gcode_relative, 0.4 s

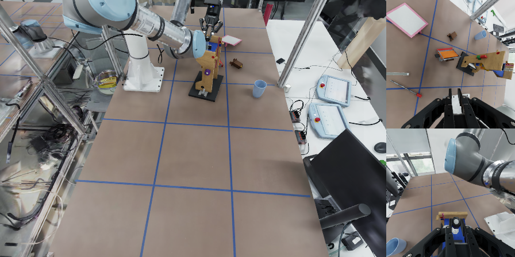R 437 -68 388, -18 -68 -71, -97 25 0, 25. L 327 323 345, 9 -45 -89, 17 -87 46, 19. Camera 414 -1141 1008, -3 58 -82, 100 6 0

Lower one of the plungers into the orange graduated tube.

T1 G91 G1 X-0.6 Y0.0 Z-16.0 A0.0 B0.0 C0.0 S0.0
T2 G91 G1 X0.0 Y0.0 Z0.0 A0.0 B0.0 C0.0 S18.6
